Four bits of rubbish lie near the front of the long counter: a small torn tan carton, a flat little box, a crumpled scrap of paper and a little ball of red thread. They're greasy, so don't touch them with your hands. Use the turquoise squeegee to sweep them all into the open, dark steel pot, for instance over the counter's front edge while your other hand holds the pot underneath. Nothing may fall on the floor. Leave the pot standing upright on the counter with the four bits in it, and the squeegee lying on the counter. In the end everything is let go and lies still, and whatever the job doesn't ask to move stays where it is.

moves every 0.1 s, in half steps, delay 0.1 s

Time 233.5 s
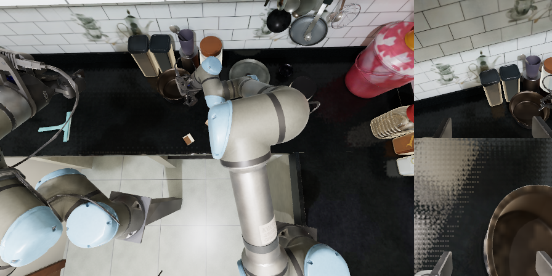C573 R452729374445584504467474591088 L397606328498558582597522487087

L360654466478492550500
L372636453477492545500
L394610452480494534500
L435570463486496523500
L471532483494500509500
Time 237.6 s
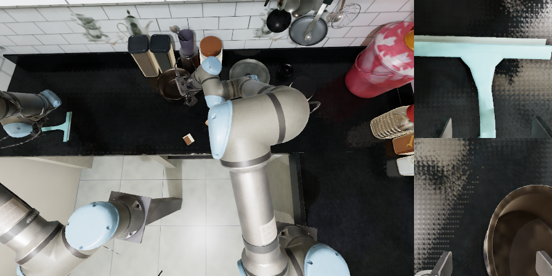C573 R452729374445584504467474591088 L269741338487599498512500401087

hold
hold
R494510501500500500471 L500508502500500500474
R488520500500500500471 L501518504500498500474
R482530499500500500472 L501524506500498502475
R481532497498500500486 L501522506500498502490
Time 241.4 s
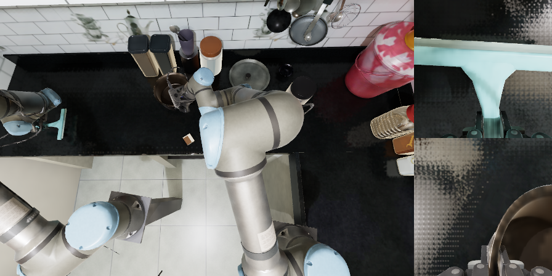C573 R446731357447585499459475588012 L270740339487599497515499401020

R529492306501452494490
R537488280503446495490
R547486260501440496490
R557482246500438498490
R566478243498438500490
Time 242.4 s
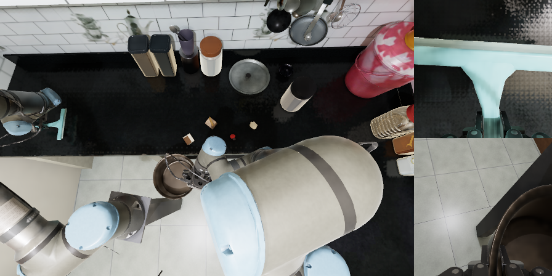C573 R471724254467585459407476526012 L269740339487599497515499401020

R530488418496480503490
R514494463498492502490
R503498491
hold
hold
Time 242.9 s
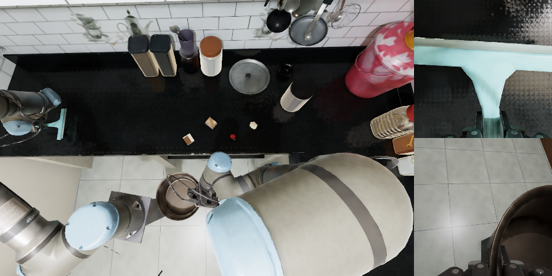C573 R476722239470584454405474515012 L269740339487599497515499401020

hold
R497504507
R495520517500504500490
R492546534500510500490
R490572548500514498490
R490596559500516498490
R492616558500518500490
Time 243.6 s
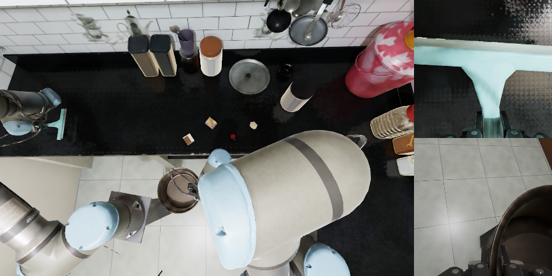C573 R474731246467584457406474521012 L269740339487599497515499401020

R497632553500522500490
R504644544498522500490
R508650533498522500490
R513650518498522500490
R517640503500522500490
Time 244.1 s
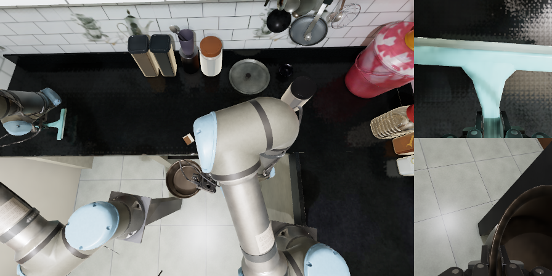C573 R474763257460584462411474536012 L269740339487599497515499401020

R519626491500518500490
R518606485498516500490
R513580483498512500490
R510550488498508500490
R505522493
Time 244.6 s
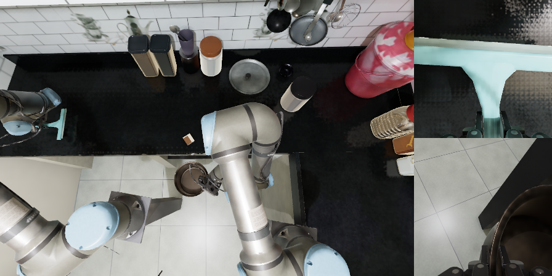C573 R478787256456584468416474548012 L269740339487599497515499401020

R502506498
hold
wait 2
R506500533500510500490
R517500598500530500490
R526500625500538500490
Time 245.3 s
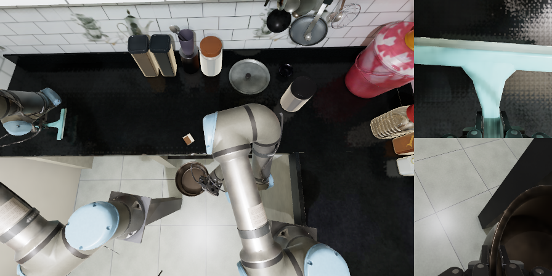C573 R479789258454583469418474552012 L269740339487599497515499401020

R519498584500524500490
R506498525500506500490
hold
hold
hold
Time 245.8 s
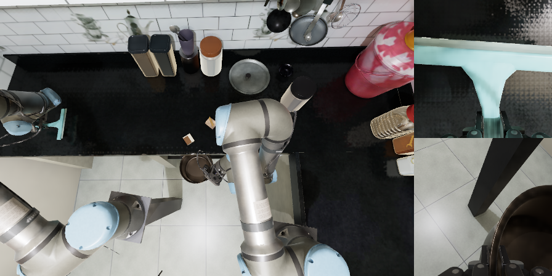C573 R482789271451583476426474562012 L269740339487599497515499401020

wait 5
L510500508500504500490
L536502530500510502490
L576506562502520502490
L620510591502532502490
L659512610500542502490
L698514620500550502490
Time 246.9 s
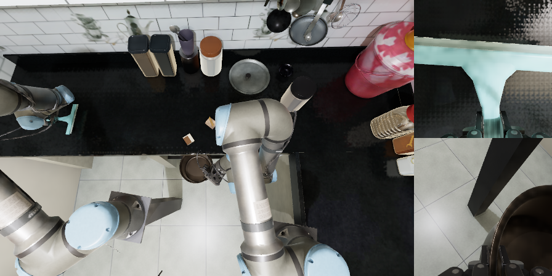C573 R482789272451583476426474562012 L285741351485599500500500400020

L732514618500556502490
L761514608502562502490
L784512590503568504490
L796512566503570504490
L803508538503572504490
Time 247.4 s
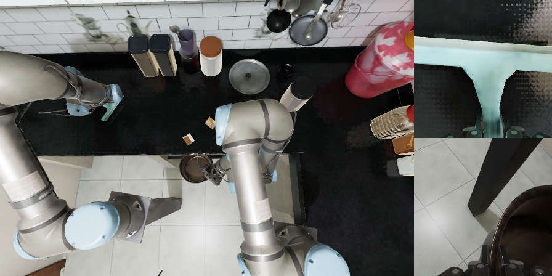C573 R482789272451583476426474562012 L342744376486599509454501411020

L800504510503572504490
L789502482503572504490
L771500456502570502490
L747498438502566502490
L718494425502560502490
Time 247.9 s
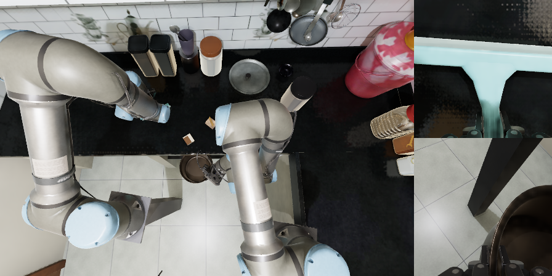C573 R482789272451583476426474562012 L408745374491598518413501450020

L687492420502554502490
L653492422502548502490
L620494432502540502490
L586494446502528500490
L549496467502516500490
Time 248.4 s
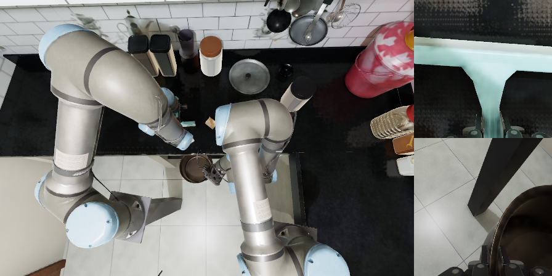C573 R482789272451583476426474562012 L446744357498598522401500488020

L520498484502508500490
L503500495
L500502498
hold
hold
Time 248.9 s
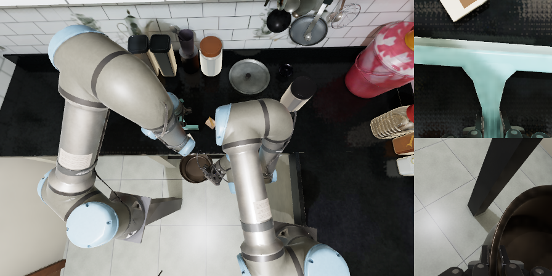C573 R482789272451583476426474562012 L451743354499597523400501493020

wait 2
L498514500
L500526500
L500530500
L499524494
L500518488
L500510478
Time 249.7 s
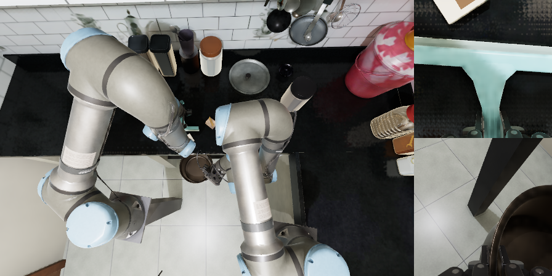C573 R482789272451583476426474562012 L451748354499597523400501493020

L499504470
L498500466
L499500472
L501500471
L501502469
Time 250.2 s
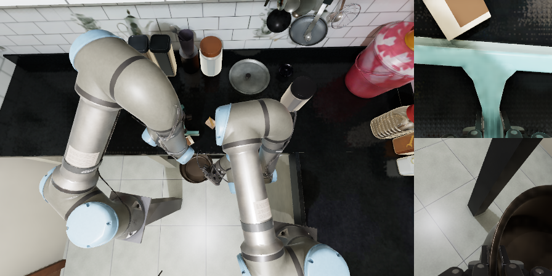C573 R482789272451583476426474562012 L451749347499597523400501493020

L500502465
L499502472
L499500472
L499500470
L498500466
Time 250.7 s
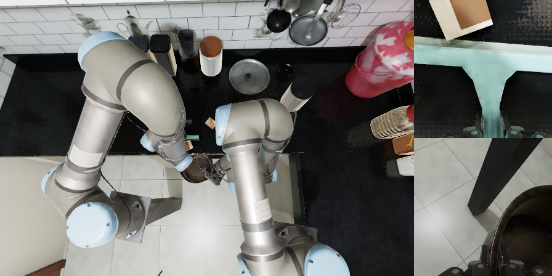C573 R482789272451583476426474562012 L451749341499597523400501493020

L499502472
L499502472
L499502470
L498500466
L499500472
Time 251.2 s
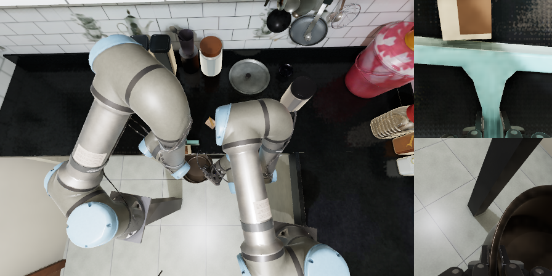C573 R482789272451583476426474562012 L451749334499597523400501493020

L499500472
L499502470
L498502466
L499500472
L499500472
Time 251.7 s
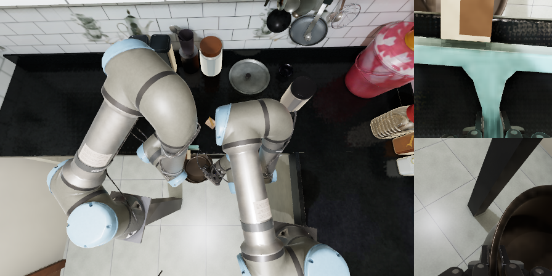C573 R482789272451583476426474562012 L451749327499597523400501493020

L499500472
L498502468
L499500472
L500464510
L498428549
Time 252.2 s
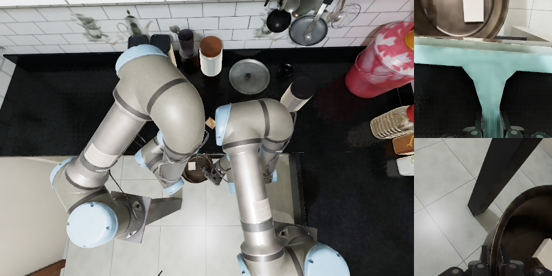C573 R482789272451583476426474562012 L451748321499597523400500493020

L501436551
L502474522
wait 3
R511502502500502500490
R538504510502506498490
R580508516502514498490
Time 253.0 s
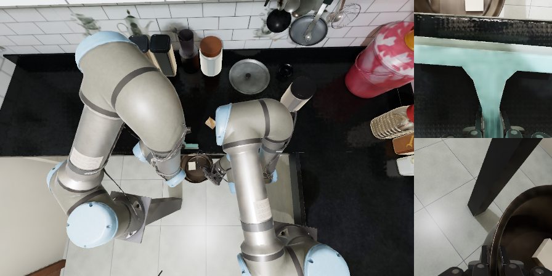C573 R483789272450584476426474562012 L451740327499597523400500493020

R614510514500520498490
R638510508500524498490
R644508497500524498490
R642504485500526500490
R628500476498526502490
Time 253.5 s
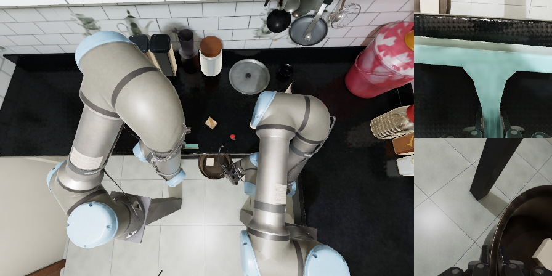C573 R510791275449585485437474573012 L451740327499597523400500493020

R609494471498524502490
R586492469498522502490
R562492473498516502490
R537494479498510502490
R514498489
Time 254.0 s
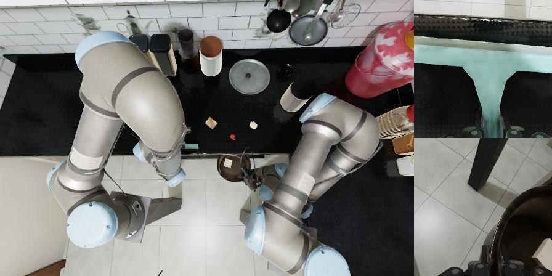C573 R532789269446584494451474583012 L451740327499597523400500493020

R501500494
R497500496
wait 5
L500504520500492500490
L499514573500476500490
L488520640500458500490
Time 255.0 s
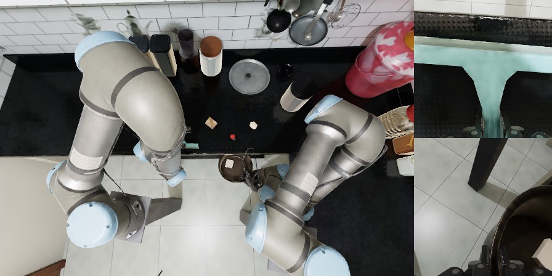C573 R533789268445583494452474584012 L451740329498597523400500490020

L474514685500448500490
L457502682500448500490
L458494631500462500490
L474496561500482500490
L492500514
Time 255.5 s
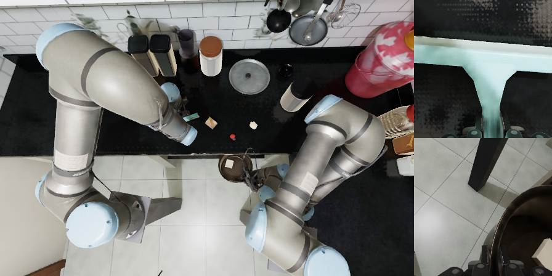C573 R533789268445583494452474584012 L445742364491597521410501457020

hold
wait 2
L518502509500498500490
L566506529500492500490
L627510551498484500490
L668508556498478500490
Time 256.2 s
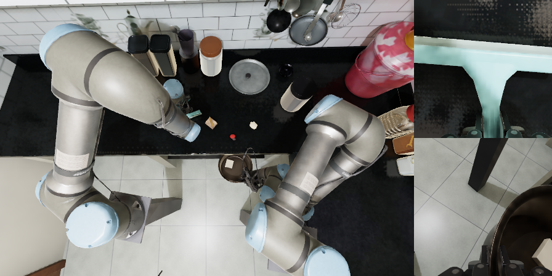C573 R533789268445583494452474584012 L452743368490597520411501454020

L664504546500480500490
L619500528500486500490
L555500513500494500490
L513500504
hold
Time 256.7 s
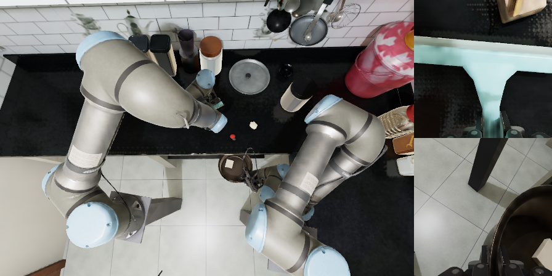C573 R533789268445583494452474584012 L479743376488598519417501444020

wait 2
L500512500
L500524500
L500528500
L505522495
L508518488
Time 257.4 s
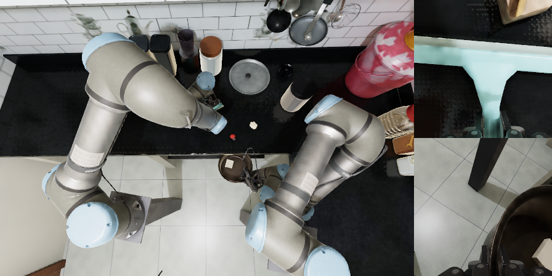C573 R533789268445583494452474584012 L478747375488598519417500444020

L515510479
L514504473
L517500471
L516496477
L518496476
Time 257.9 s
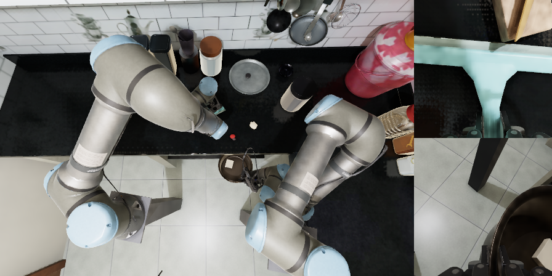C573 R533789268445583494452474584012 L481750370488598518417500444020

L516494477
L520494474
L518494476
L518496476
L518496475
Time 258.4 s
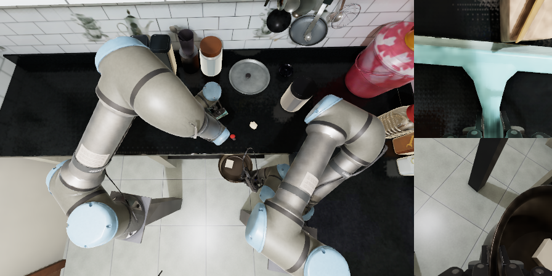C573 R533789268445583494452474584012 L485749364488598518417500444020

L518494475
L518494476
L516494477
L518496475
L519496472
